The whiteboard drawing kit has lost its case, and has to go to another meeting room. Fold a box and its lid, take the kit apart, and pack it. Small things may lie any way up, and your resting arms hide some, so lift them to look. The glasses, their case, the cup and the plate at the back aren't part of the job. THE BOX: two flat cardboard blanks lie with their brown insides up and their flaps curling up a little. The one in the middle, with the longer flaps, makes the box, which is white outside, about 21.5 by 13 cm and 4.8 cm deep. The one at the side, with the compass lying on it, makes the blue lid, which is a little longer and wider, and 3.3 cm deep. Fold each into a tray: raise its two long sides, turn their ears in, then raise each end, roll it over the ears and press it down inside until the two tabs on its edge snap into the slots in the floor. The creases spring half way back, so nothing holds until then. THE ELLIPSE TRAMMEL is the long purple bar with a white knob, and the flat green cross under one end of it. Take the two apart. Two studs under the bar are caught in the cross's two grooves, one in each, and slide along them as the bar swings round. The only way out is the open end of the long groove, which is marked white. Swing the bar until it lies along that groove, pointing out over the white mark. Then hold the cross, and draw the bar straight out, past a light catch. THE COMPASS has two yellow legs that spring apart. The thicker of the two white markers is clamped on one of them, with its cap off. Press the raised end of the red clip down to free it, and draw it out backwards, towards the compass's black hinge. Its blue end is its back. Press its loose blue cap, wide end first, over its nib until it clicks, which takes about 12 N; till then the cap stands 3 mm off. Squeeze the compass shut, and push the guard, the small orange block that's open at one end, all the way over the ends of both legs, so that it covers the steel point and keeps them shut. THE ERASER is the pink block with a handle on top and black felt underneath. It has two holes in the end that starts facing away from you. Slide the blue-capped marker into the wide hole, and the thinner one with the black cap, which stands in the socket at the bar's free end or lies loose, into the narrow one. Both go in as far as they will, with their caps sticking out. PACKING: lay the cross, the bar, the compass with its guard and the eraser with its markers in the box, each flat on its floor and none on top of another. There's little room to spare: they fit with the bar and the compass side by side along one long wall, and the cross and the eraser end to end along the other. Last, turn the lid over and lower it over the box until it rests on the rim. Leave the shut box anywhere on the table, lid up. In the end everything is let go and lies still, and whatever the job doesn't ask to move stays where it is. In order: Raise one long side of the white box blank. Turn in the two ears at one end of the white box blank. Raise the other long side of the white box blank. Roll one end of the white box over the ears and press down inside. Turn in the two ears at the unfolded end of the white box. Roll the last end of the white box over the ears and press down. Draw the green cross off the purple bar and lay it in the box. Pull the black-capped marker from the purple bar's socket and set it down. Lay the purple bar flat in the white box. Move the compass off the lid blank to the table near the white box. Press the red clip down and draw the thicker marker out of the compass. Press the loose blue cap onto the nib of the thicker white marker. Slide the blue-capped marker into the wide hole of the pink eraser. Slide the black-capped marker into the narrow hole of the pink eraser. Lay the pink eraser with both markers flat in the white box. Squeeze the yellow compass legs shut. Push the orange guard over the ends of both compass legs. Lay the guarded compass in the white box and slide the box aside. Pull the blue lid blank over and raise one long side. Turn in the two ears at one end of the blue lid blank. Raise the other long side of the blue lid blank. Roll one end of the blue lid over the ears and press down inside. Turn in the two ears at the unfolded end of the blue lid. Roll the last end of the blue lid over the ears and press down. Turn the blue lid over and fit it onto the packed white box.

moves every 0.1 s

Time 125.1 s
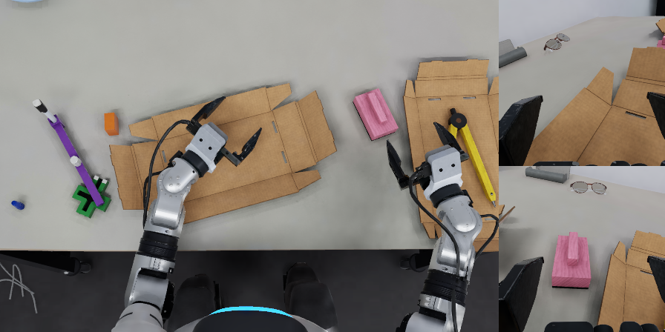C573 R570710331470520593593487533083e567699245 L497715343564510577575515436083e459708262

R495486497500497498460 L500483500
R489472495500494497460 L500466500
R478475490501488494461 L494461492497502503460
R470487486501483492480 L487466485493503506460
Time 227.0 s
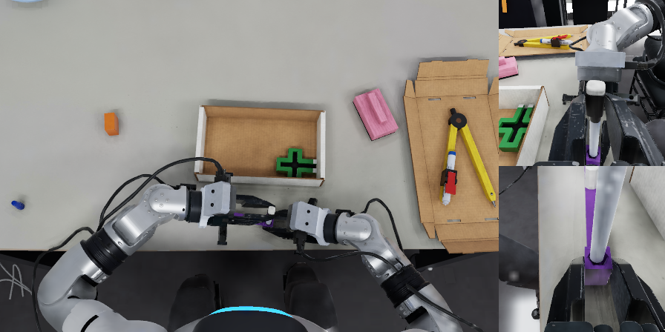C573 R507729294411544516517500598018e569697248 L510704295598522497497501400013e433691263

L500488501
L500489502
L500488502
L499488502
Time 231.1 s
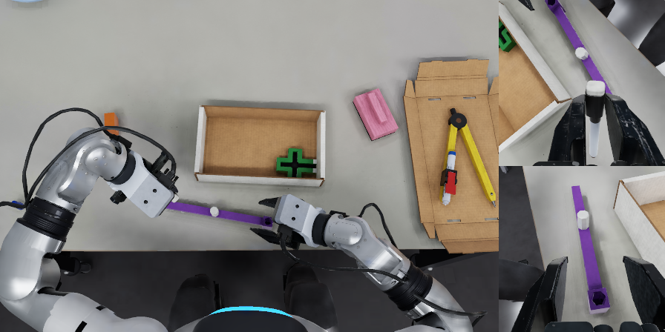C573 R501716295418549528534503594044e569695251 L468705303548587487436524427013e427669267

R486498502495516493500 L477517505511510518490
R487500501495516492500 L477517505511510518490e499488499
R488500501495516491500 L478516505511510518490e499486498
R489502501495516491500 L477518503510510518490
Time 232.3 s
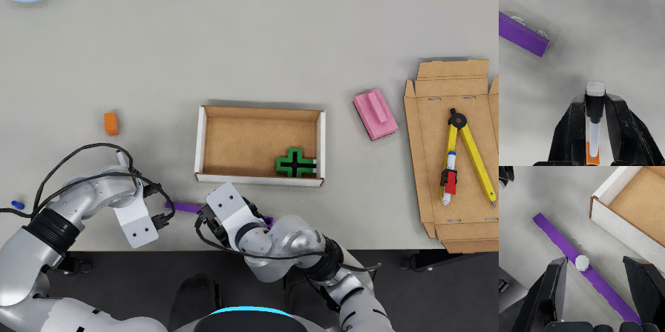C573 R486714299458571557580501559044e538702267 L449723307496599516408503461013e425668264

R492503496496505497500 L493517503503502505490
R496503497497502498500e505490511 L495515502502500503490
R498502498e507491509 L497513502
R498501498 L496511502
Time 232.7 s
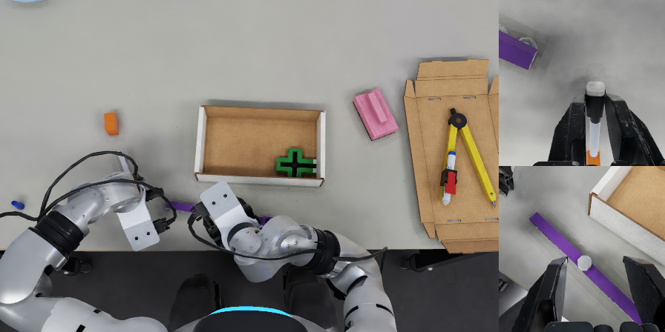C573 R486715299462574556583500556044e540698271 L449728307494598518407502463013e425670264

R496500497 L496510502
R498499499 L496507501
R498499500e505493507 L496507500
R499499500e506491508 L496508500
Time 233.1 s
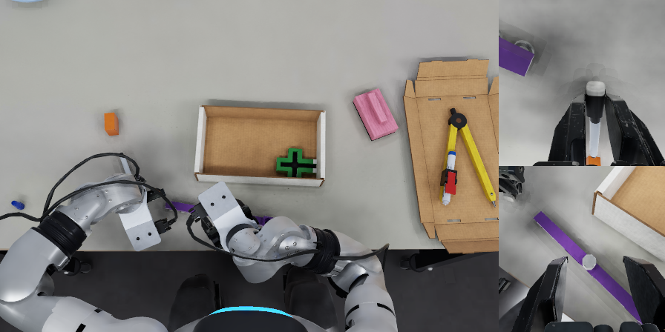C573 R485715298462574556583501556044e541697272 L449730308494598519407502463013e425671264

R498499499 L496508500
R497499498 L496505501500499502517
R498498499 L496503501500499502517
R498498500 L496502501500499501513
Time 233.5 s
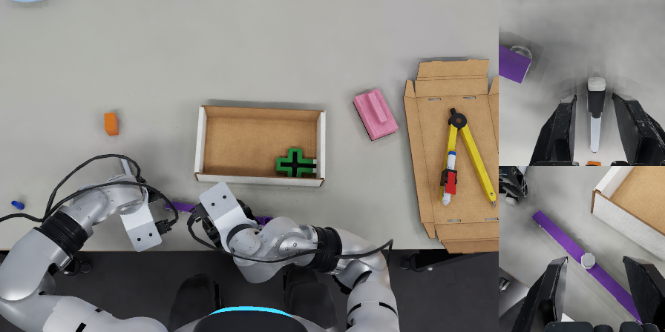C573 R485715298462574555583501556044e542696273 L449731308494598518407501463029e426672264

R498498500 L496501501
R498499500 L496501500
R498499500 L497501500
R498498501 L497501500
R499498501 L496501500
R499498501 L496501500
R498498501 L496501500
R499498501 L496501500
R499498501 L496501500
R498498501 L497501500
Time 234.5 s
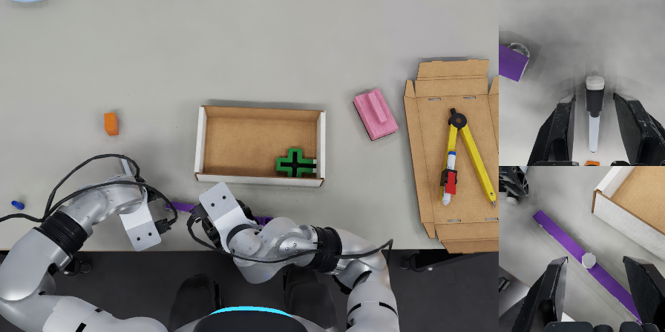C573 R485715298462574555583501556044e542696273 L449731308494598519407501462030e426672264

R499498501 L498501500
R499498501
R499498501
R498498501
R499498501
R499499500
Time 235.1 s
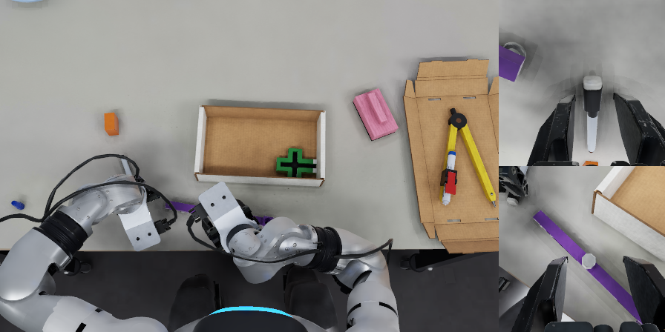C573 R485715298462574556583501556044e542696273 L448732308493598519408501462030e426671264

hold
R495512503502500500492 L500490500
R491524506502500500492 L500480500
R493522508502501499495 L502481500
R496516506 L503480499499499497500
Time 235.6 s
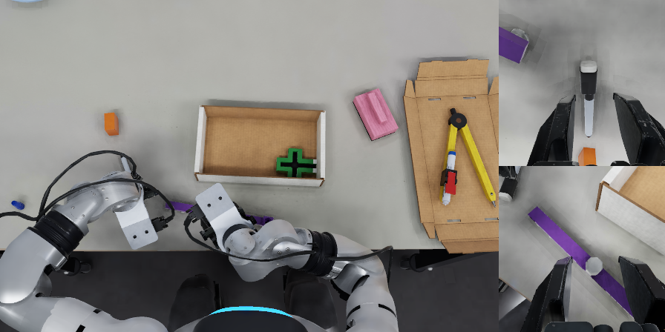C573 R483721299461573556583501556037e541698271 L447727308492598519408500461030e425669264

R498513502 L503478498498497496500
R498510501 L502480499498497496500
R499507501 L503483498497495494500
R500506501 L501485498496493493500
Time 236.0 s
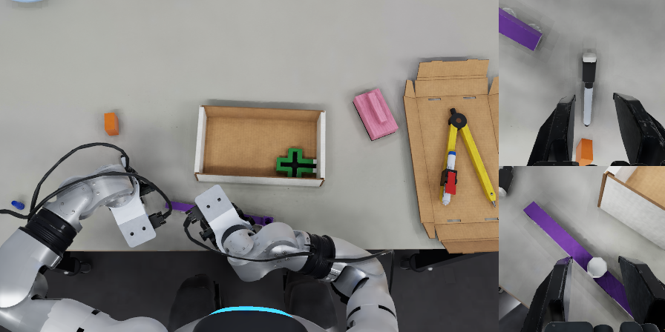C573 R483724300461573556583501556037e541699270 L448721307495599516409502459030e425667263

R500505501 L500485498496492493500
R500503501 L501490499498495495500
R500502501501500500464 L501491500499495496500
R500501501501500500464 L501490500499495496500
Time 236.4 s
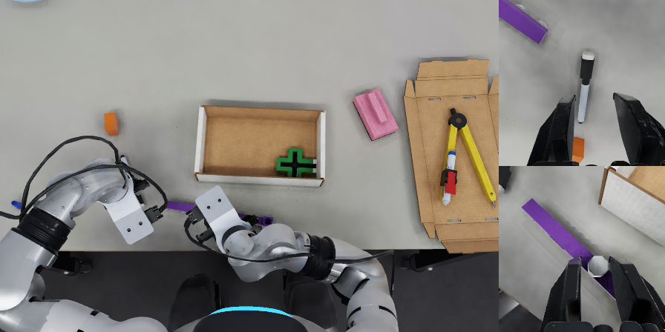C573 R483725299461573556583501556021e542699269 L447718307499599511413505451030e424665263

R500501501501500500479 L501489500498494495500
R500501500501500500487 L501488500498494495500
R500501500501500500487 L501489500498495495500
R500501500501500500487 L501492500499497496500
